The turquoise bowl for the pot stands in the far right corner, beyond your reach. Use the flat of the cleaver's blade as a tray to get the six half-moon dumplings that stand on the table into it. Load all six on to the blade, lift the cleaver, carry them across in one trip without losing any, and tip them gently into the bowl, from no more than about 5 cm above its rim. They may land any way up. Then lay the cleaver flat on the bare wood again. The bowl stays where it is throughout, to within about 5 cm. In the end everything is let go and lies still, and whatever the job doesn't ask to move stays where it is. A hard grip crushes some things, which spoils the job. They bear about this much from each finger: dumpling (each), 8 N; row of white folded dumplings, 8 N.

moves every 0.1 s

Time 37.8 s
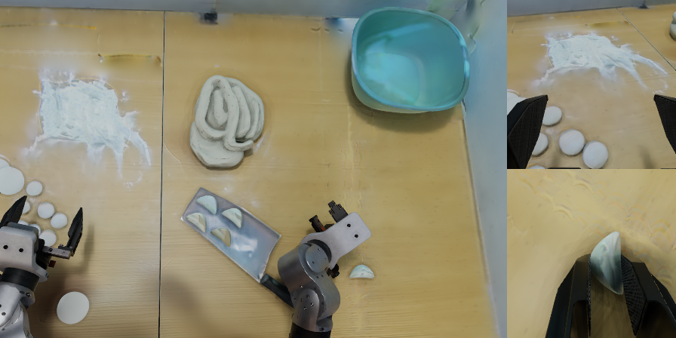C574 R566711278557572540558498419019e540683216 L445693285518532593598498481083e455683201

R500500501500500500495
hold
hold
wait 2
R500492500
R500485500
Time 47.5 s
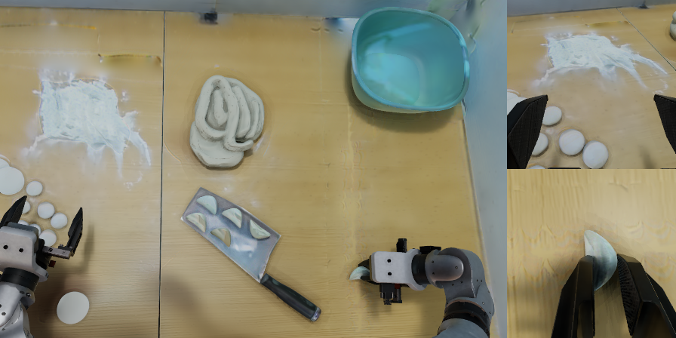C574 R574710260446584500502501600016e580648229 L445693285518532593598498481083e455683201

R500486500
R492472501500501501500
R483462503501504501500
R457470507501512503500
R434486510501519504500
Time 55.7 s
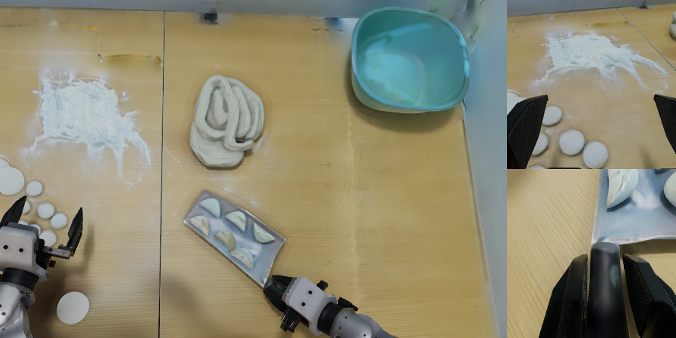C574 R532707254434562542554500584025e584642216 L445693285518532593598498481083e455683201

R493485507504501505490
R494489506503500505490
R493490506503500505490
R495490506503500504490
R495490506503501504490
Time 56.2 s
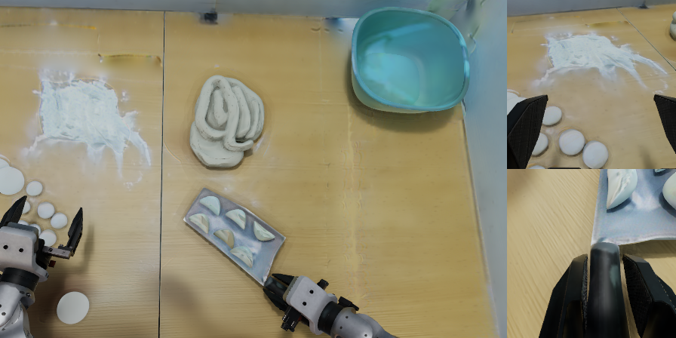C574 R531705255433560543554500584025e584642216 L445693285518532593598498481083e455683201

R495492505503500503490
R496494503
R498498501
R499498501
hold
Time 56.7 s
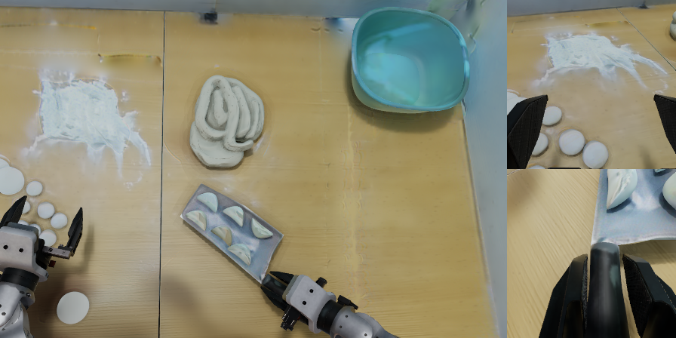C574 R530704256431557544554500584025e584641216 L445693285518532593598498481083e455683201

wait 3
R502496501500501500490
R505493501500502500490
R510483503500505501490
R514477504499507501490
R520466508500510501490
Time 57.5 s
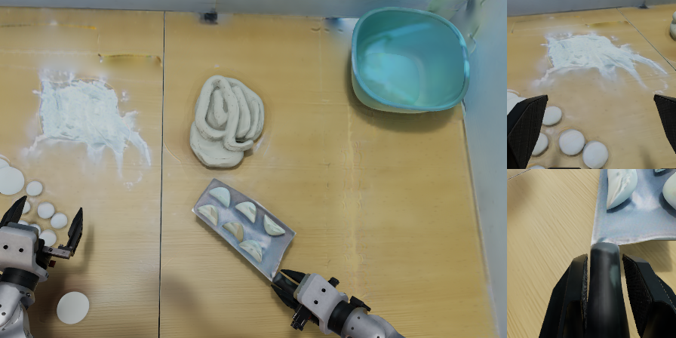C574 R535698257434559548558499581025e583633217 L445693285518532593598498481083e455683201

R522459511500512502490
R526454520501515502490
R528453528501517503490
R529461539500523504490
R530469547499528504490
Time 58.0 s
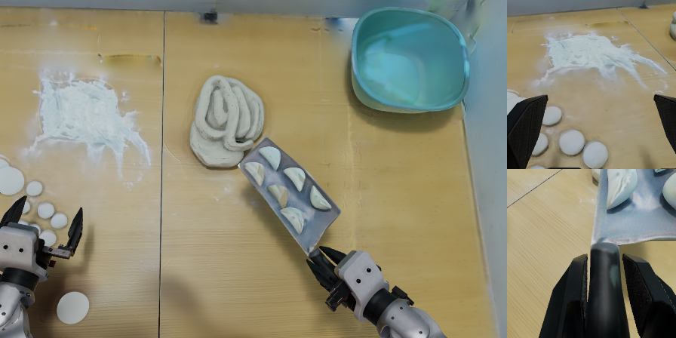C574 R545679268446557562575499566025e577615220 L445693285518532593598498481083e455683201

R526481556499530505490
R525490559498530503490
R521498562498528503490
R521499566499527500490
R519498567500525499490
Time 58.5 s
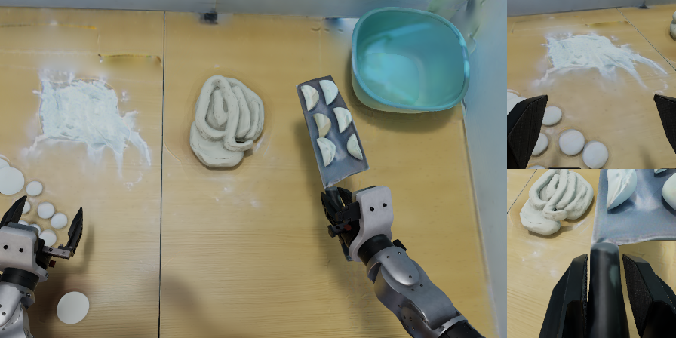C574 R550676293469554578595511530024e581627222 L445693285518532593598498481083e455683201

R522497567499525497490
R528502563497526494490
R529509559495527496490
R528511556495526497490
R527507557497526498490e460514549
